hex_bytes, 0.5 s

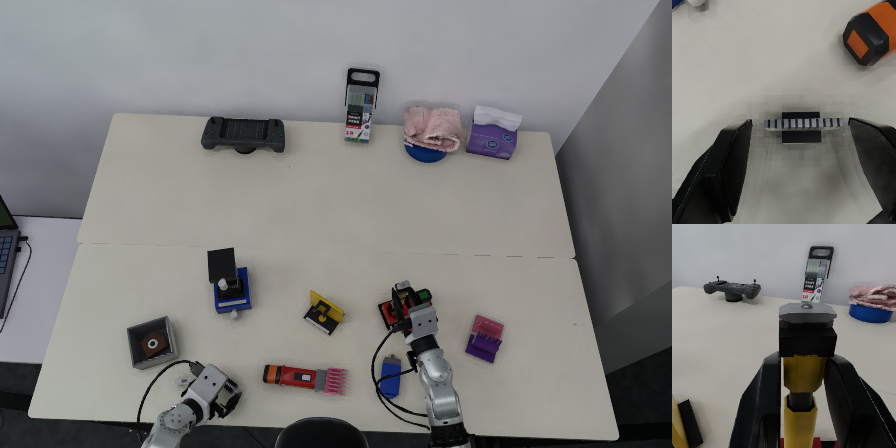R 144 956 359, -32 1 95, 95 -1 32, 22. L -209 1069 194, 41 72 56, 80 0 -60, 60. Camera 1099, 1 88 47, 100 -1 0

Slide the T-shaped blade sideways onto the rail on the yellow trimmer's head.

800800800800800800FFF805800813800814804C8C
